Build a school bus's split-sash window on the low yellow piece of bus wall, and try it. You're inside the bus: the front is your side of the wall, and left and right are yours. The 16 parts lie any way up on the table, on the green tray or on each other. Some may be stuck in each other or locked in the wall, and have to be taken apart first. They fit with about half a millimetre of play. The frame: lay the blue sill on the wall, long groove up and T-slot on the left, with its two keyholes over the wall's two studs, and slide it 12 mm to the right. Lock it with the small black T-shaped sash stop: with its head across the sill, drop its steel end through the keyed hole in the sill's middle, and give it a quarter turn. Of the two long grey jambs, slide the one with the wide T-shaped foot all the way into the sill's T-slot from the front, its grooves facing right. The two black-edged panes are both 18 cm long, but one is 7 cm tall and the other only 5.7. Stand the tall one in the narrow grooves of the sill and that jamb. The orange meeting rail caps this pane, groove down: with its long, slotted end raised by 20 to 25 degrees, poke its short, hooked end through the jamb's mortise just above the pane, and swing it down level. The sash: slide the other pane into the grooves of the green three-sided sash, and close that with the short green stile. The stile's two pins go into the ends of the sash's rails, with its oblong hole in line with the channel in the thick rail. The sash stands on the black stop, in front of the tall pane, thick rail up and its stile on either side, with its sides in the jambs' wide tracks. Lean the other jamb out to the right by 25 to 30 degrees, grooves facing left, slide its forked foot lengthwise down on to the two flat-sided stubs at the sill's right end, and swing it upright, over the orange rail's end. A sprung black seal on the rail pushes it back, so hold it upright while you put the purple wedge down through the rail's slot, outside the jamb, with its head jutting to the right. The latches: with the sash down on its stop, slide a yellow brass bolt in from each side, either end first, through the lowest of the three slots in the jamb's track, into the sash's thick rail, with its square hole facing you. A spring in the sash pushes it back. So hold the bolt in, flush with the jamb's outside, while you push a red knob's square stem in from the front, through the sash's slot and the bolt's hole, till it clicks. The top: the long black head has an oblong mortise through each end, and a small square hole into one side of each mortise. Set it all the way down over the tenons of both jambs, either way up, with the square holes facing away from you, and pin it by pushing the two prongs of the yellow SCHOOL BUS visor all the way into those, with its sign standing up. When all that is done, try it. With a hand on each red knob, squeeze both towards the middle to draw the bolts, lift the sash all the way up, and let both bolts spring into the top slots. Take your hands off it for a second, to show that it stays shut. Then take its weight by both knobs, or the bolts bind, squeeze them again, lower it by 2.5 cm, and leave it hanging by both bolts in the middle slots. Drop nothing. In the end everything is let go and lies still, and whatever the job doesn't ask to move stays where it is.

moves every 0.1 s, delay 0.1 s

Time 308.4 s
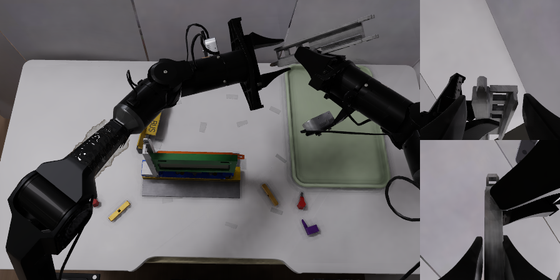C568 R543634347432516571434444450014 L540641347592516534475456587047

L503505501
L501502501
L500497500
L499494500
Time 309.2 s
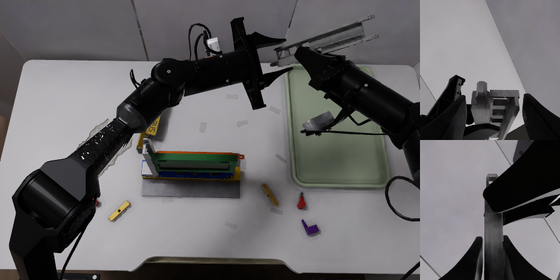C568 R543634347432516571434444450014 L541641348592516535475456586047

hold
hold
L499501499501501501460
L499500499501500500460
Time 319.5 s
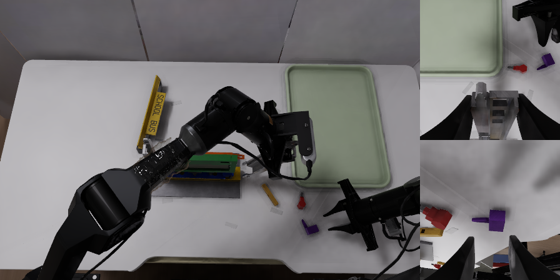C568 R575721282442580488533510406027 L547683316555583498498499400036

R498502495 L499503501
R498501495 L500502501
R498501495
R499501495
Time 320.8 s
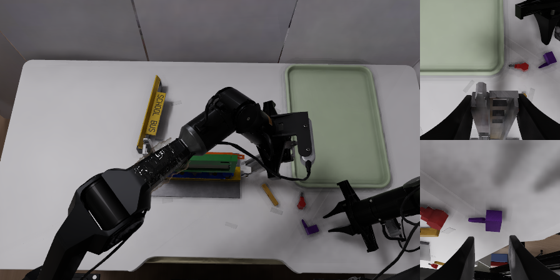C568 R575722281441580487534510406027 L547684316555584499498500400036

hold
hold
R494507497496501501500
R489512495494501502500
R489513496494502502500
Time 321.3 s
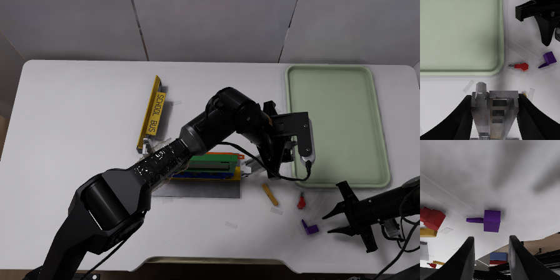C568 R574723279440579483535507407027 L547684316555584499498500400036

R491513498496502501500
R492512501497503500500
R492511501498503500500
R493509501498503500500
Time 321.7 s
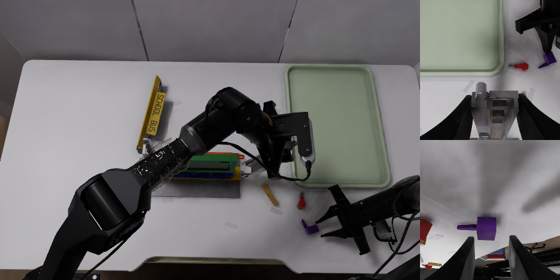C568 R571727278440577480535504406027 L547684316555584499498500400036

R494507501
R494507501
R494508501
R494508501
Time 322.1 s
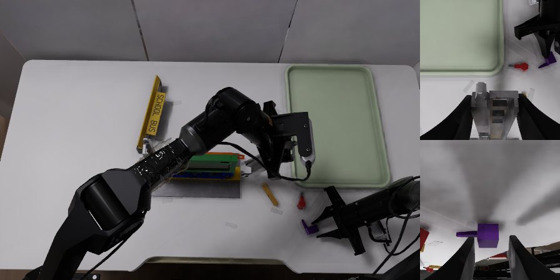C568 R569729278439577480534502406027 L547684316555584499498500400036

R496506502
R498503502
R499502502
R499501502
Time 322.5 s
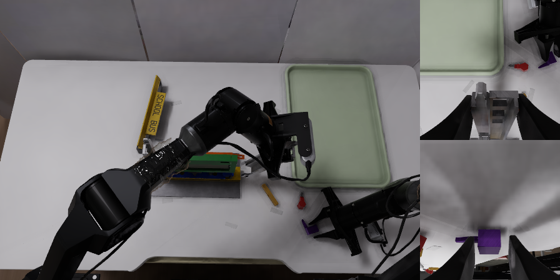C568 R568730278439577480533502406027 L547684316555584499498500400036

R499501502
R499501502
R500501502
R500501502
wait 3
R500501501500501500473
R500501500500501500473
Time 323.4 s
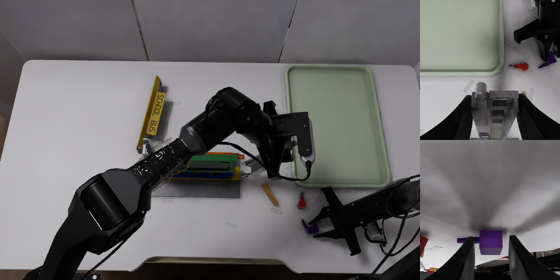C568 R568730278439577481533502406018 L547684316555584499498500400036

R500501500500500500483
R500501500500500500483
R500501500500500500483
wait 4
R501488500
R501475501
R511463511502498494490
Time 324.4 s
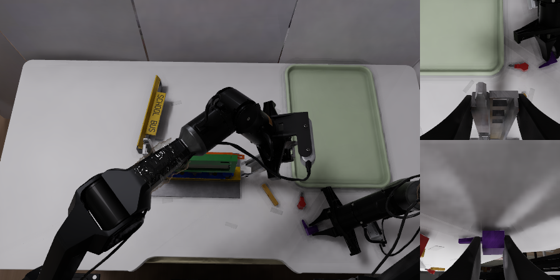C568 R568729279439577481532503405017 L547684316555584499498500400036

R520455520503496490490
R529462527502494484490
R533471528501493481490
R526481520500495485490
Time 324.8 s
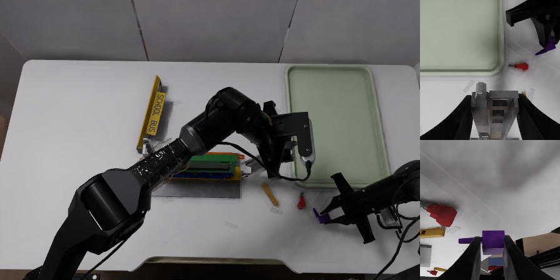C568 R576718286451585481537500407017 L547684316555584499498500400036

R526485521501495484490
R529486524501495482490
R524487522501497485490
R526488524502497484490
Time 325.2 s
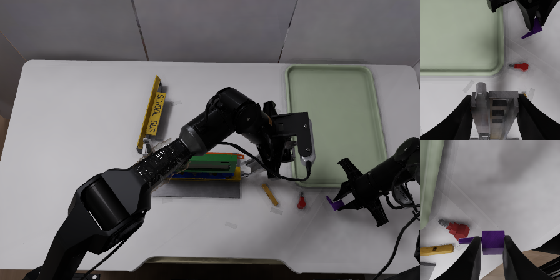C568 R584716294468592480542495409017 L547684316555584499498500400036

R527489527502497482490
R523490523502498484490
R524490526502499483490
R526490530503499482490
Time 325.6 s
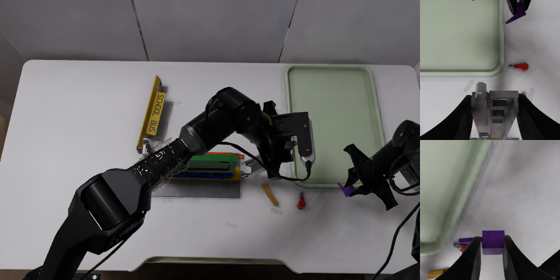C568 R591714301483597481543490410017 L547684316555584499498500400036

R523490528503499484490
R522489531505500483490
R522489535506500482490
R520489532506500484490
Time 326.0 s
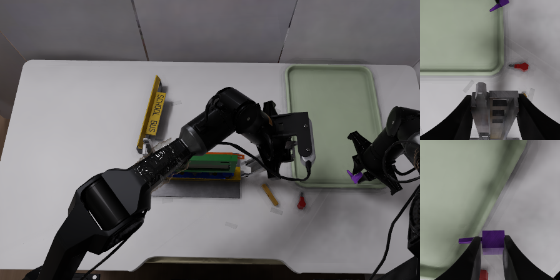C568 R597713310501599483543485411017 L547684316555584499498500400036

R520488536507500484490
R520488540509500482490
R516488537509500484490
R515488540510500484490
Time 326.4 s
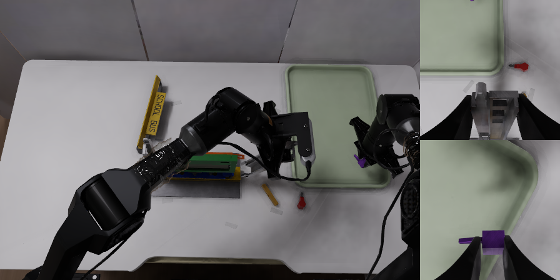C568 R602712321517598489541483411017 L547684316555584499498500400036

R514487544512500483490
R513488540511500485490
R510488542512500485490
R508488546514500485490
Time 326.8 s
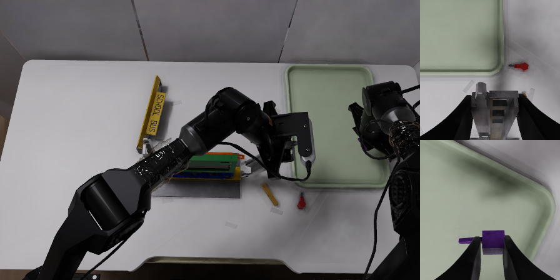C568 R605712332532595497540484410017 L547684316555584499498500400036

R506488542513500486490
R503490544514499487490
R501492547515498486490
R500493544515498488490
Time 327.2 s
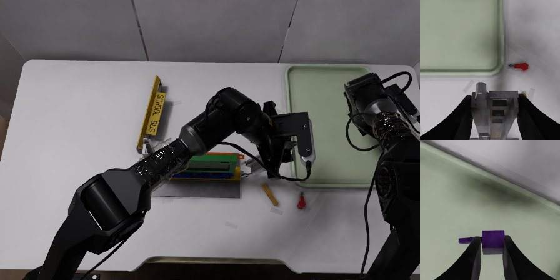C568 R606713344545589507539487409017 L547684316555584499498500400036

R497498541514498489490
R495501537513498491490
R495502533512498492490
R495501529511498494490
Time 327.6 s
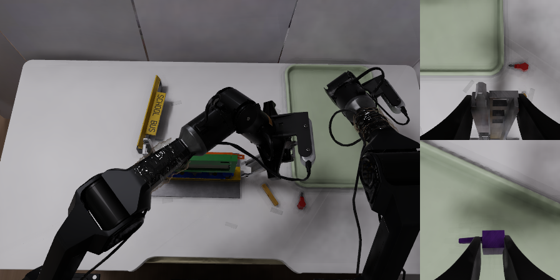C568 R604718354553583517541493409017 L547684316555584499498500400036

R497496524510498495490
R499496518508498496490
R499496514507499497490
R500496512506499498490
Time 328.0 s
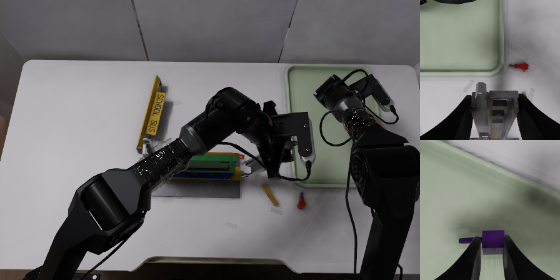C568 R603722358555581522543496410017 L547684316555584499498500400036

R499497510505499498490
R500497509504499498490
R500498508504499498490
R500498508504499498490
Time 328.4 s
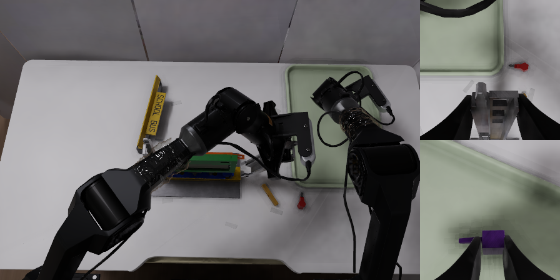C568 R603724359555580524543497410017 L547684316555584499498500400036

R500496508504500499490
R500493507503500499490
R501491506503500499490
R501489506503500498490
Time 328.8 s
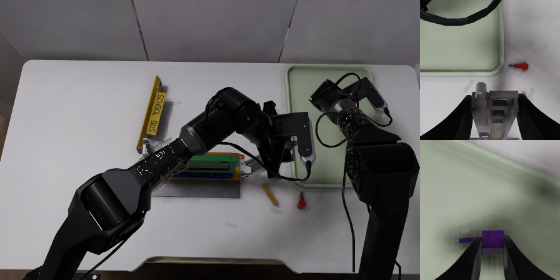C568 R602726359555580524543497410017 L547684316555584499498500400036

R501489506504500499490
R501489506503500499490
R501489506503500499490
R501488506503500498490
R501488506504500498490
R501489506503500499490
R502489506503500499490
R502489506503500498490
R502489506503500499490
R502489506503500499490
R502488506503500499490
R502488506503500499490
R502489506503500499490
R502489506503500499490
R502488506503500499490
R502488506503500499490
R501491505503500499490
R501494503503500499490
R501496502504500499490
R501495502503500498490
R501492504503500498490
R501490506503500498490
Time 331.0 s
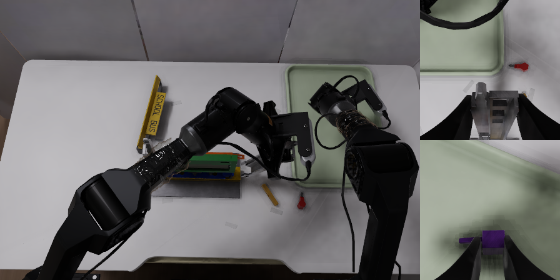C568 R602728359555580524543498410017 L547684316555584499498500400036

R502490506503500499490
R502490505503500499490
R502489506503500498490
R502489506503500498490
R502489506503500499490
R502489506503500498490
R502489506503500498490
R502489506503500499490
R502489506503500499490
R502489506503500498490
R502489506503500498490
R502489506503500499490
R502489506503500498490
R502489506503500498490
R502489506503500499490
R502489506503500499490
R502489506503500498490
R502488506503500498490
R502485508503500499490
R503481510503500499490
R503481510503500498490
R503483508503500498490
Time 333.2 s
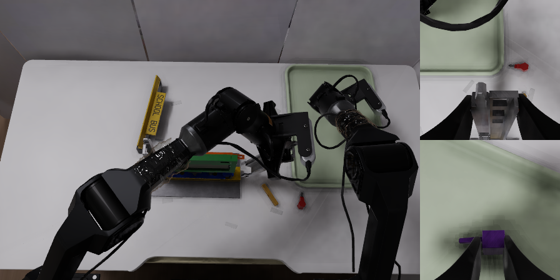C568 R601727360555580525544498410017 L547684316555584499498500400036

R504485505503501498490
R504486504503501498490
R504486505503501498490
R504486504503501498490
R504486504503501498490
R504486504503501498490
R504486504503501498490
R504486504503501498490
R504487504502501499490
R503489504
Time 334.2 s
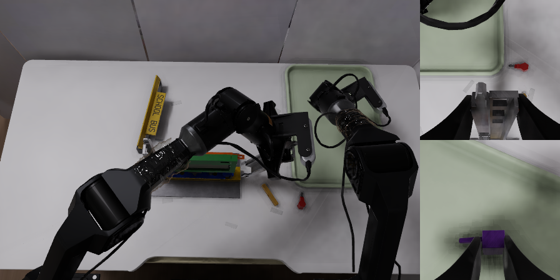C568 R602726360556579526544498410017 L547684316555584499498500400036

R501491504
R501493503
R500494502
R500494502
R500494502
R500495502
R500495502
R500496502
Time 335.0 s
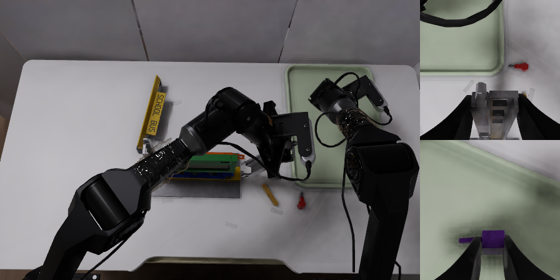C568 R602725361556579526544499410017 L547684316555584499498500400036

R500496502
R500496502
R500497501
hold
hold
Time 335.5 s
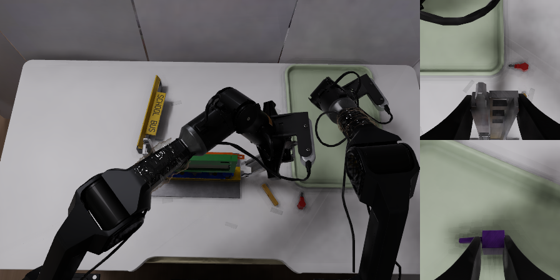C568 R602724361556578527544499410018 L547684316555584499498500400036

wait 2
R500504500
R500509500
R500512500
R500515501
R500516501
R500517501
R499516501
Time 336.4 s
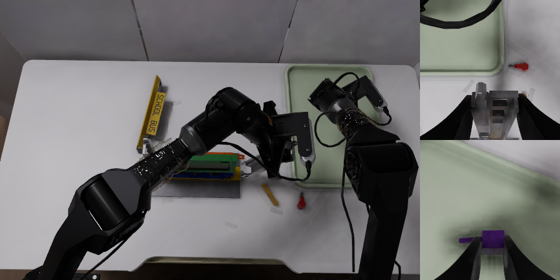C568 R602726361556578526543499410018 L547684316555584499498500400036

R499515502
R499514501
R499512501
R499508500
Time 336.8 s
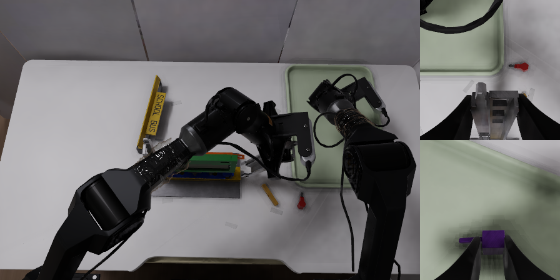C568 R602728361556578526543499410018 L547684316555584499498500400036

R499505500
R499505500
R499506500
R499506500
R499506500
R499506500
R499506500
R499506500
R499505500
R500505500
R500505499
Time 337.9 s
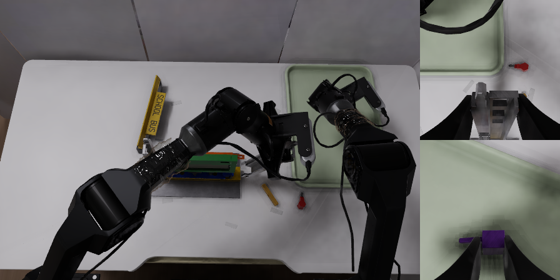C568 R602728362556578527544500410018 L547684316555584499498500400036

R500505499
R501504499
R500504499
R500504499
R500504499
R500504499
R500504499
R500504499
R500503499
R500502499
hold
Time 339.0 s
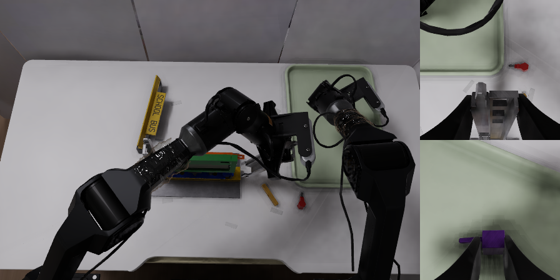C568 R602729362556578527544499410018 L547684316555584499498500400036

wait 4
R500501499500500500514
R500501499500500500513
R500501499500500500510
hold
hold
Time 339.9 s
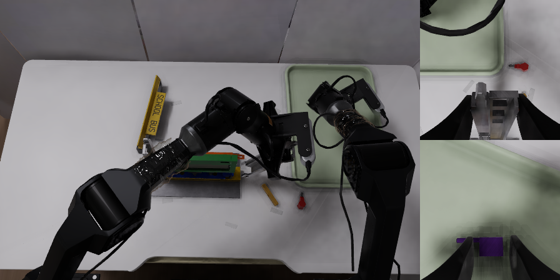C568 R602729361556578527544499410029 L547684316555584499498500400036

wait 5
R492488496
R483477492
R490474496498493502500
R499475502497486504500
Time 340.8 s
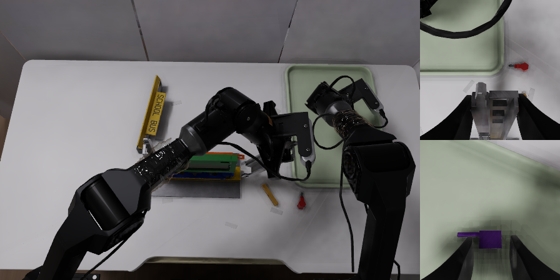C568 R599726360555579528546499411029 L547684316555584499498500400036

R510483508497480504500
R517489512498477503500
R518492515500476501500
R517491516502475500500
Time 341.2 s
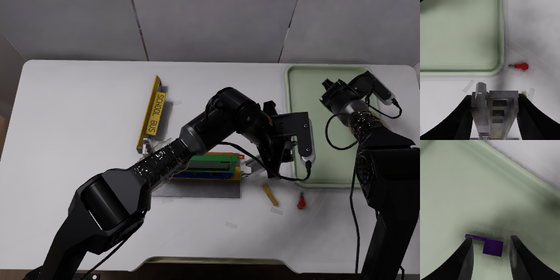C568 R604723363545582536565498424029 L547684316555584499498500400036

R516489516504475499500
R516488516506474498500
R516487515507475496500
R515485514508475495500
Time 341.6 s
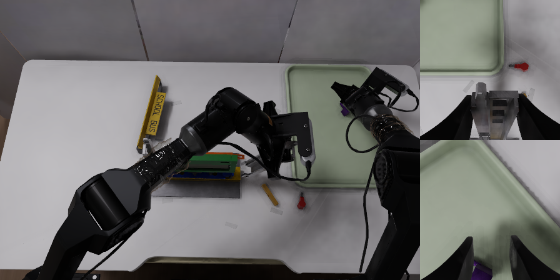C568 R610722367533580549583500444029 L547684316555584499498500400036

R513484511508475494500
R511484509508474494500
R509485506509475493500
R507485504509475493500
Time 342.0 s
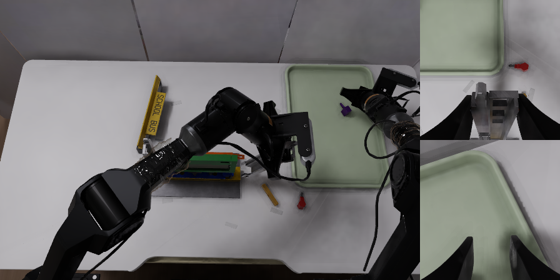C568 R615721369522575562595499468029 L547684316555584499498500400036

R503486501509475494500
R500487498509474495500
R496488494508474496500
R493490490508474496500
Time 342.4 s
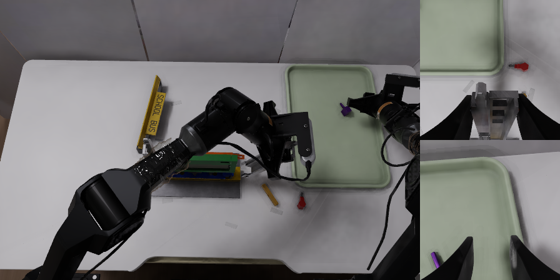C568 R617720368506570571600496495029 L547684316555584499498500400036

R489492485507474498500
R486494482507474499500
R484495481506477501500
R484496482505481502500
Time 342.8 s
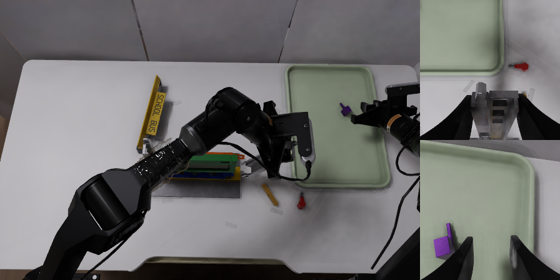C568 R613721362486566574597496522029 L547684316555584499498500400036

R485496485504485502500
R488496488504488502500
R491498491503490501500
R493499494503493501500
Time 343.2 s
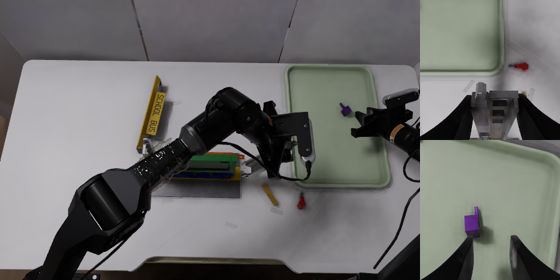C568 R609721357473563573593498536029 L547684316555584499498500400036

R494501495502494501500
R494503495501495502500
R494504495501496502500
R494504495501496502500
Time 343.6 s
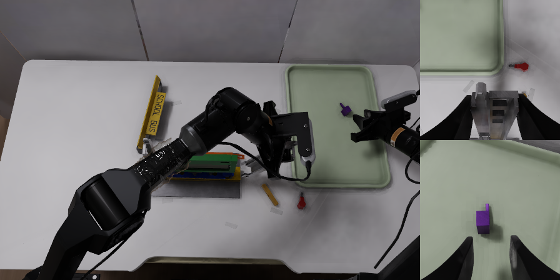C568 R607722356469563571591499541029 L547684316555584499498500400036

R496502497501497501500
R498500499
hold
hold
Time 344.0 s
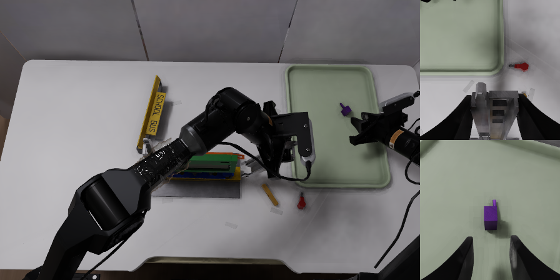C568 R606723355467563571590500543029 L547684316555584499498500400036

R499498500
hold
hold
hold
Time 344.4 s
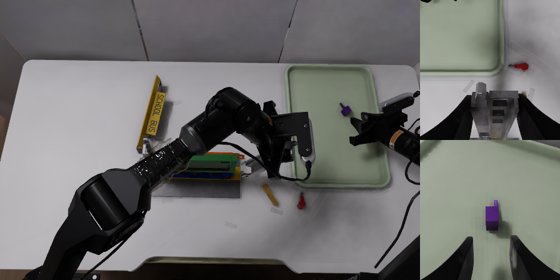C568 R606723355466562571590499544029 L547684316555584499498500400036

hold
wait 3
R497504508
R494508515501499500500
R495507514
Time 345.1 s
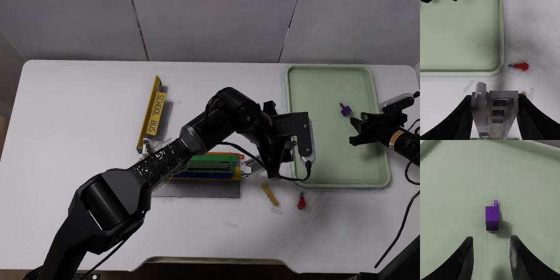C568 R606724355466562571590501543029 L547684316555584499498500400036

R494507515
R494506515
R495507516
R497505513
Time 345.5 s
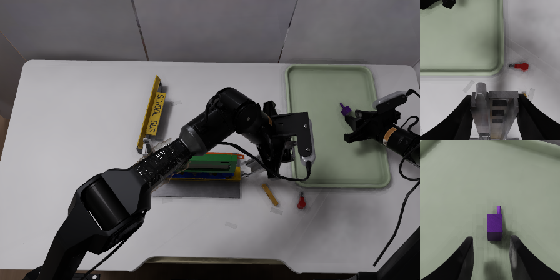C568 R603727359464561571589501545029 L547684316555584499498500400036

R499505511
R500506510
R500507509
R500507509
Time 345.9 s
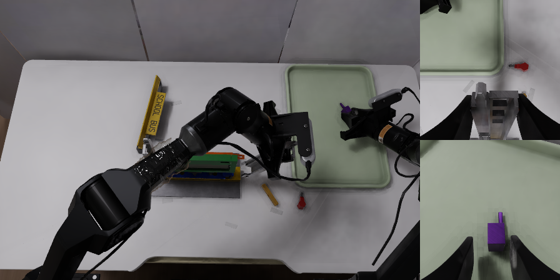C568 R602729361464561571589501545029 L547684316555584499498500400036

R501504507
R501501506
R502498505
R502496505
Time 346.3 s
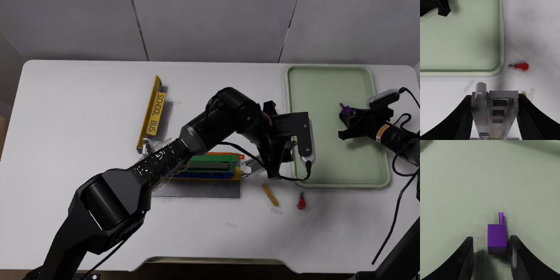C568 R602730362464561571590501544029 L547684316555584499498500400036

R502496505
R502496505
R502496505
R502496504
R502496504
R502496504
R501496504
R502497504
R501497504
R501496504
R501496504
R501496504
R501497503
R501497503
R501497503
R501497503
R501497503
R501497503
R500497502
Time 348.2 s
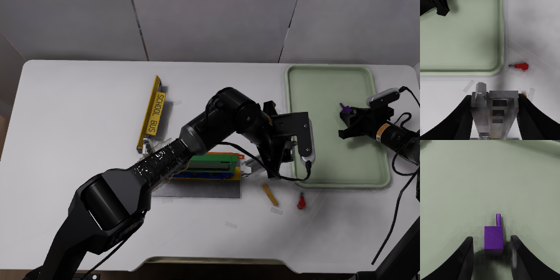C568 R602730363465561571590500544029 L547684316555584499498500400036

R500498501
R500498501
R500497501
R500497501
R500497501
R500498501
R500498501
R500498501
R500498501
R501498501
R501498501500500499470
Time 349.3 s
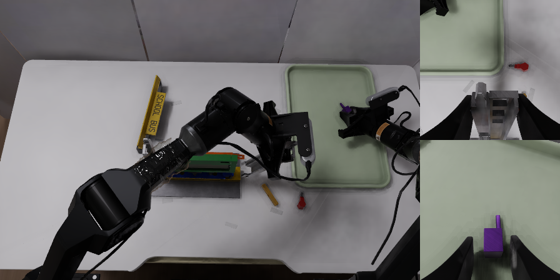C568 R602730363465562571590500544029 L547684316555584499498500400036

R500498501500500499470
R500498500500500500485
R500498500500500500487
R500498500501500500487
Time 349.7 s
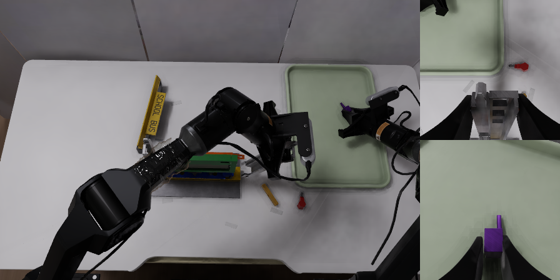C568 R602730363466562570590499544014 L547684316555584499498500400036

R500498501501500500487
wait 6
R500486500
R500473500
R507459505501506501490
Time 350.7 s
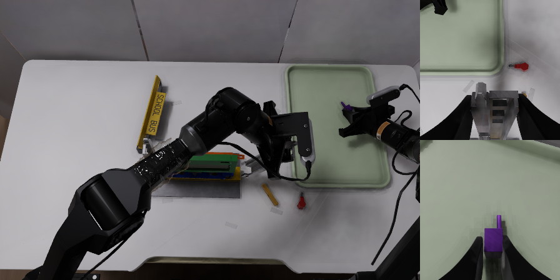C568 R603726364466561572590498544014 L547684316555584499498500400036

R514454509501512502490
R523460511501519503490
R528467512501522503490
R530475511501524504490
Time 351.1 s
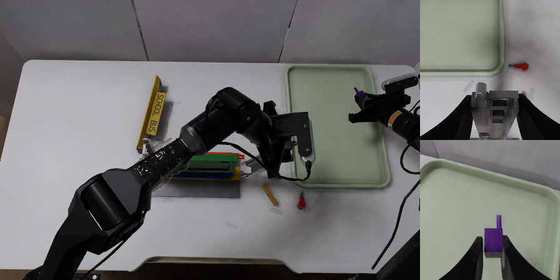C568 R608712367477559578596499529014 L547684316555584499498500400036

R531479509501525505490
R531483506501525506490
R530486502500525506490
R529490498499525507490
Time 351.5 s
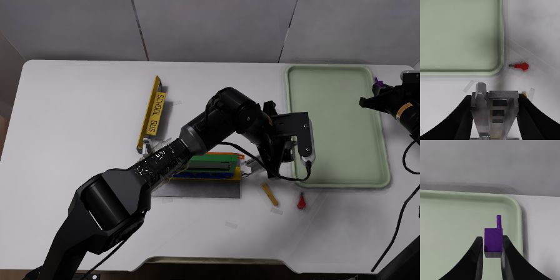C568 R618705369496557582600503503014 L547684316555584499498500400036

R527493495498525508490
R525497491497525509490
R523501488497524510490
R520505484496523511490
